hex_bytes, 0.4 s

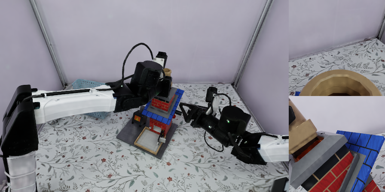R 162 447 471, -52 7 85, 75 52 42, 61. L 77 371 547, 48 25 84, 88 -7 -48, 45. Camera 678, 0 64 77, 100 1 0

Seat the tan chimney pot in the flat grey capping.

80080080080080080057475581082583B805A2BAA3
